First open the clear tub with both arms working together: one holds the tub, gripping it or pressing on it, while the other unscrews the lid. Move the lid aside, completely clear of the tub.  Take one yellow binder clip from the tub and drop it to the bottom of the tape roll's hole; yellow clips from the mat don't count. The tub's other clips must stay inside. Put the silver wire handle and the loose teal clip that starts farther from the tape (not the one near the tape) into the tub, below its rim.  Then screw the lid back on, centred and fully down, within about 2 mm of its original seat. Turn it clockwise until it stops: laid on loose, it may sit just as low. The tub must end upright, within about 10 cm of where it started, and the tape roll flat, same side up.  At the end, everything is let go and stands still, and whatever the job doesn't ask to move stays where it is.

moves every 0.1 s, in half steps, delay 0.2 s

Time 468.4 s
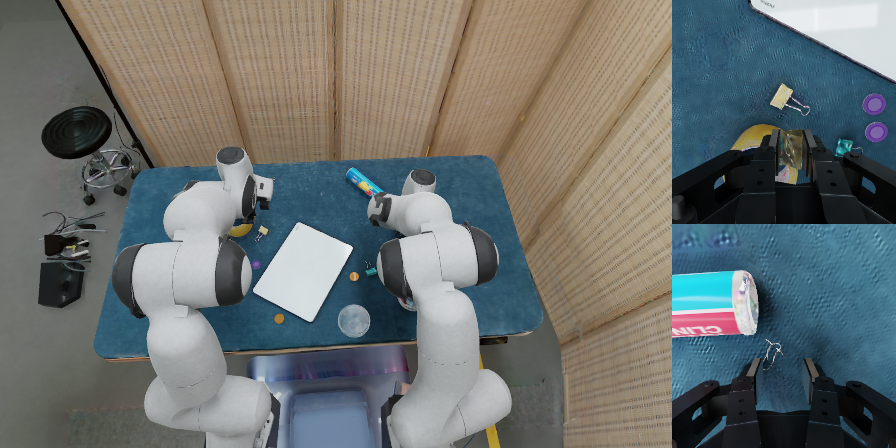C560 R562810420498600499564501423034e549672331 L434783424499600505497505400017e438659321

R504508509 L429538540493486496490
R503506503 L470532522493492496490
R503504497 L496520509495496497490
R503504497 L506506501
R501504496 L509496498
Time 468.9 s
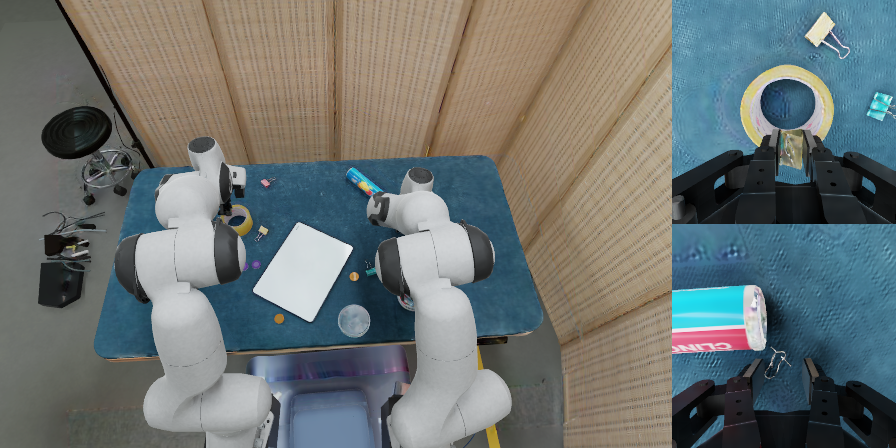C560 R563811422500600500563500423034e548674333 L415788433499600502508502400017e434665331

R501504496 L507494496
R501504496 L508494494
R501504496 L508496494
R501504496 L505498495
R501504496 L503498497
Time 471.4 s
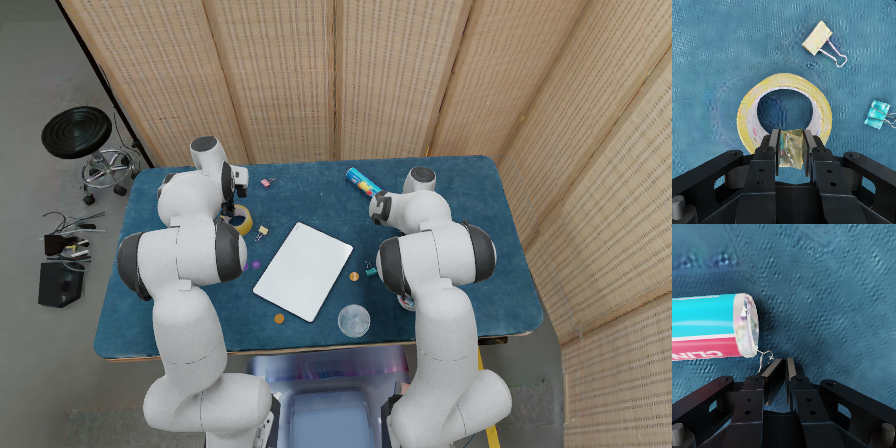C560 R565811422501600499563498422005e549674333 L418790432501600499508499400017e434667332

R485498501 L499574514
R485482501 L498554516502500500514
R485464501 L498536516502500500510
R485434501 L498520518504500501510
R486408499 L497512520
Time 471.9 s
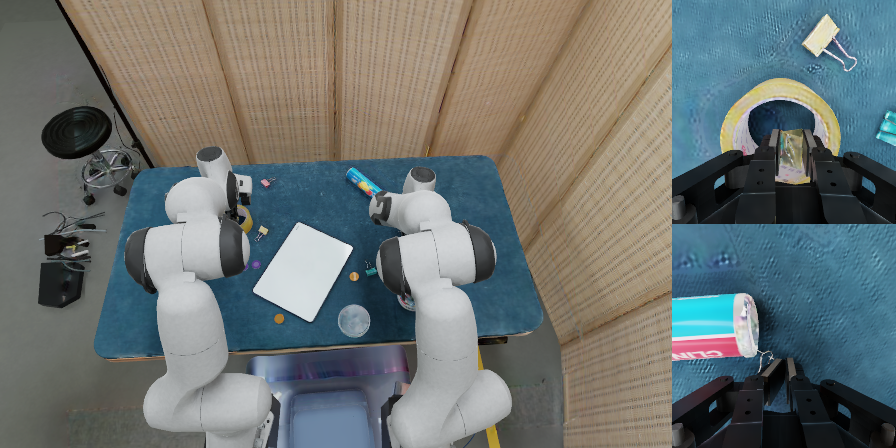C560 R565811422501600499563498422005e549674333 L418800432501600498508498400020e434671336

R484404496 L498512518
R485412492 L498502518
R484428488 L498492516
R485448484 L493478513
R486464482 L489468510
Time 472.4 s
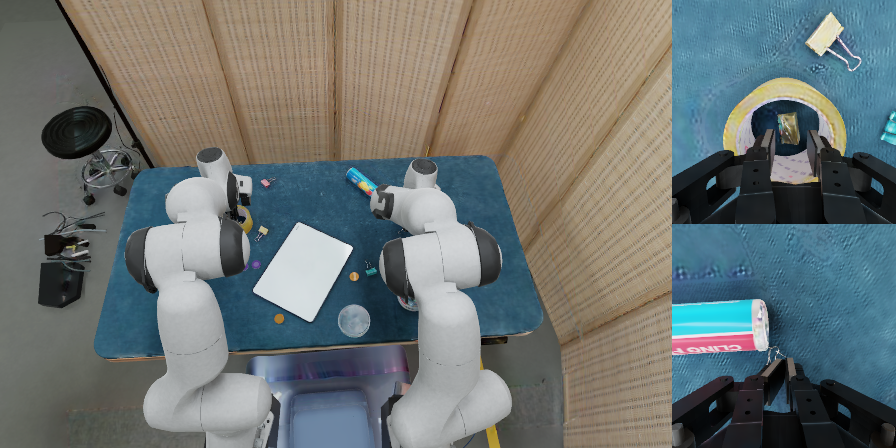C560 R565803424501600499564499423005e550671331 L418801432501600499508499400027e434671337

R486470482 L486460505
R486470482 L486458499
R486470482 L487462495
R486470482 L487468495
R486472482 L485474492
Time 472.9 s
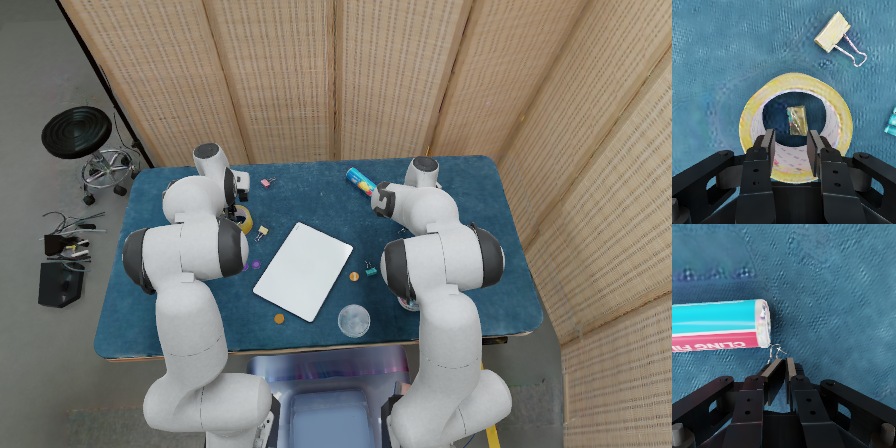C560 R565801424501600499564499423005e550670329 L417797435501600501508501400027e433670336

R490476483 L483478492
R495484486 L483478492
R500494492 L483478494
R503502497 L487482495
R504506501 L489484493
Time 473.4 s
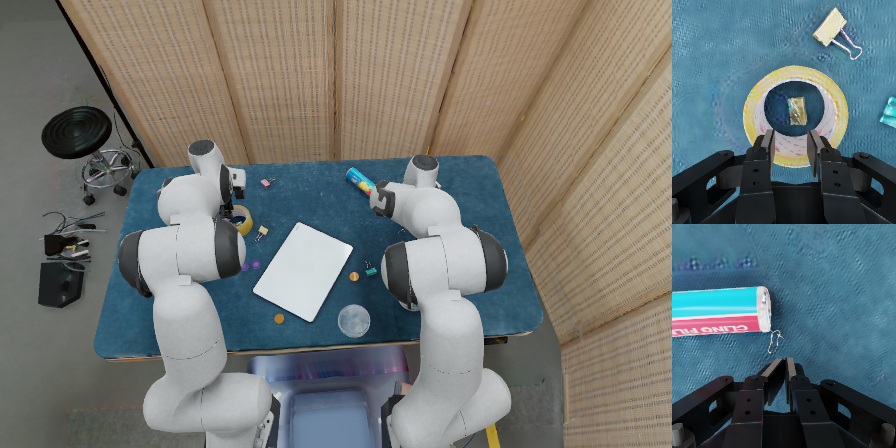C560 R563797422500600499564500423005e550667326 L415793434501600501508501400027e433669334

R501508504 L493488494
R501506506 L495490495
R500506508 L495490495
R500506508 L495490495
R500506508 L495492495
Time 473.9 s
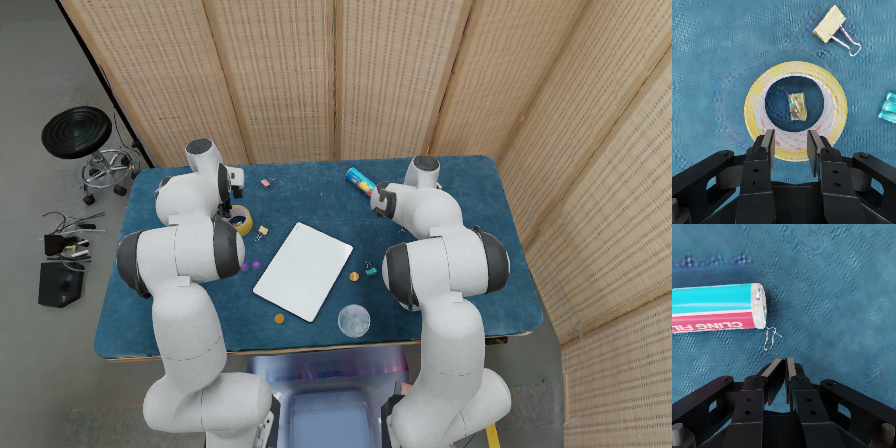C560 R563797421500600499563499423005e551667326 L414792434501600501508501400027e432668334

R500506508 L497494497
R500506508 L499496498
R500506508
R500504508
R500502508
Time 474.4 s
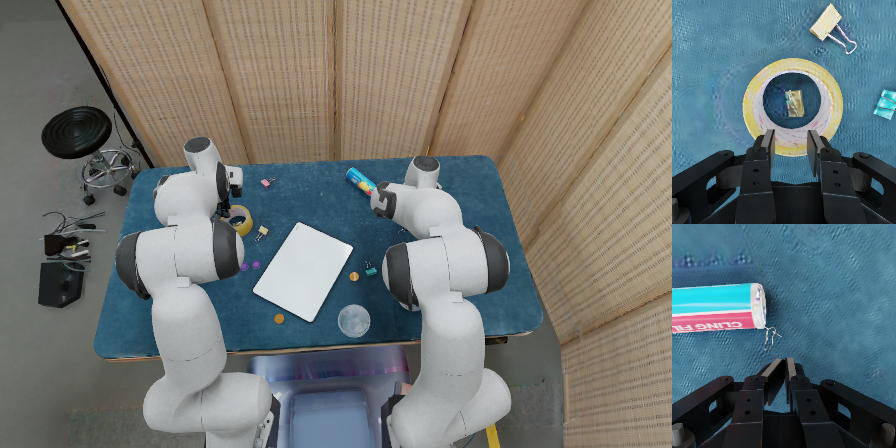C560 R563797421500600499563499423005e551667326 L413791434501600500508500400027e432668333

R500500508
R499500506 L496502499
L496502499
L496502499
hold
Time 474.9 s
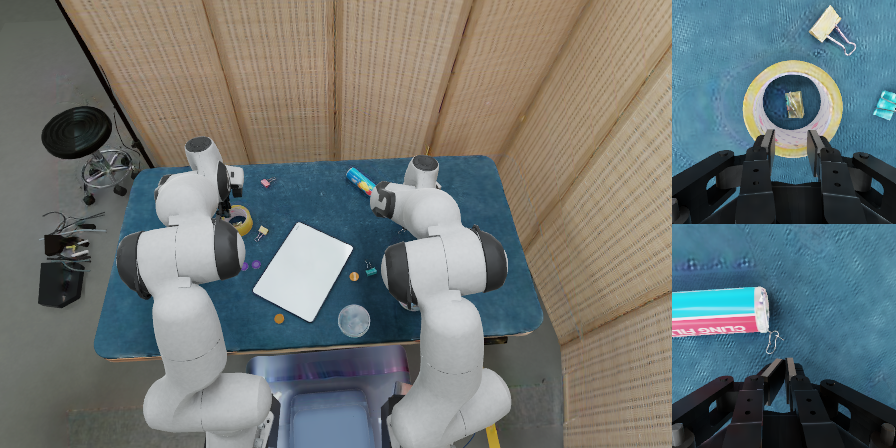C560 R563798422500600499564499423005e550667326 L414791434501600500508500400027e433668333

hold
hold
hold
R500502500500500500529 L517504481
R500504502500500500529 L533504465500498498500
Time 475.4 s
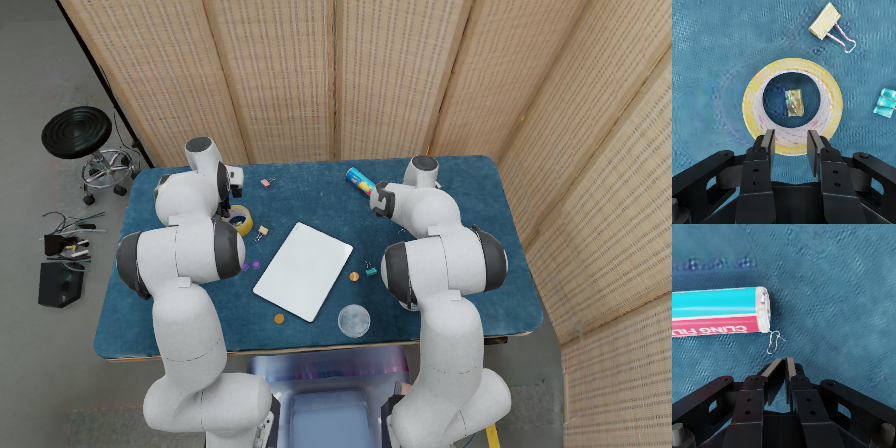C560 R563798422500600499564499423005e550668327 L413791434500600500507500400027e433668333

R496510507500498500529 L569504428501496494528
R495516511500498500518 L596500400502494490528
R497532514500498500506 L618494376505494487527
R497546512 L627490364506492485516
R500556510 L631486359506492483500
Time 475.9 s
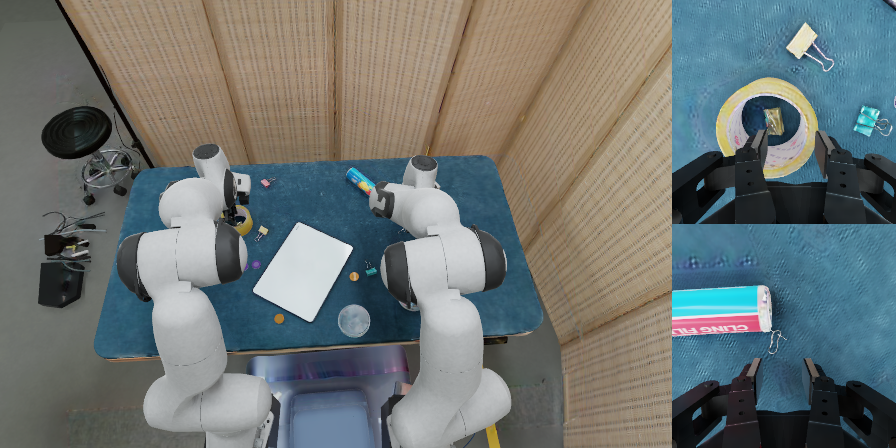C560 R563799422500600499564499423034e550668327 L421793426501600498507498400045e435665330

R500560508 L629486358506490483500
R501550506 L626488360508490483500
R498540508 L624490361508490483500
R496526507 L622490363508490483500
R496514509 L619492364506488485500
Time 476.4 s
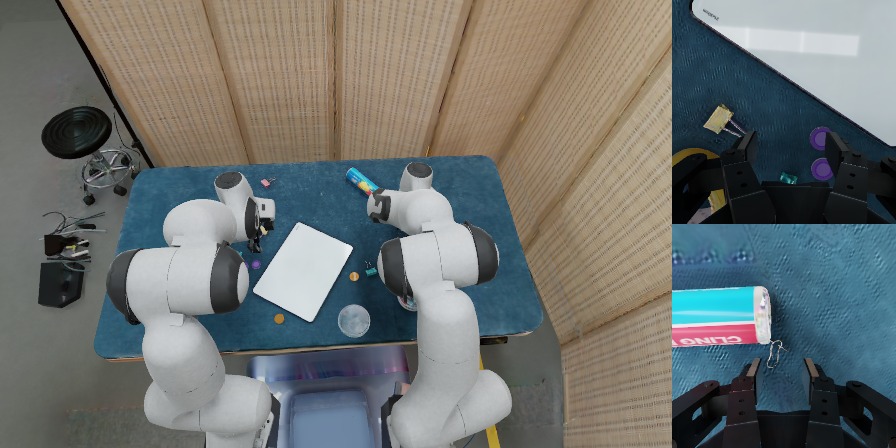C560 R563808423502600498565498424034e549673332 L444793403509600499508498400055e439655315

R494508507 L617490366506488485500
R494506507 L614490369505488487500
R495508505 L614490369507490487500
R497508505 L611490371507490487500
R497508505 L610492370507488487500
